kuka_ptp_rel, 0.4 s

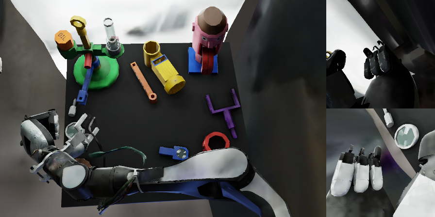R joints -20 -127 85 -87 -38 -34, 423 227 56, 25 -12 -96, -42 -91 1, 84, tips 37 121 64, 40 10 72, 24 70 -1, 38 69 -17, 50 68 -32. L joints 16 -26 50 131 42 -83, 520 333 297, 68 -41 -61, 73 36 58, 47, tips 22 -103 78, 21 -29 79, 20 -72 15, 37 -71 4, 53 -69 -8. Camera 150 -3 854, 37 -2 -93, -3 -100 0

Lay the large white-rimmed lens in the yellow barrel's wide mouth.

R: PTP_REL {A1 -2.16, A2 -1.26, A3 3.52, A4 -3.09, A5 1.72, A6 2.22}
R: GRIP(61.9)
R: SET_thumb({thumb_x 2.4, thumb_y -10.4, thumb_z -0.2})
R: SET_index({index_x 2.2, index_y 9.9, index_z -0.6})
L: GRIP(53.4)
